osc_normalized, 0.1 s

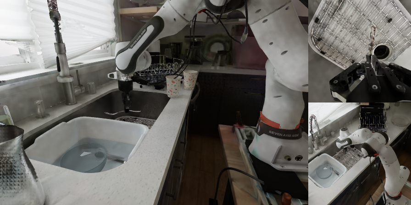R 649 -102 -52, 2 2 -100, -59 81 0, 8. Camera 296 625 305, 25 -90 -37, -96 -26 0

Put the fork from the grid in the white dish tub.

[-0.013, 0.105, 0.089, 0.002, 0.001, 0.081, 1.00]
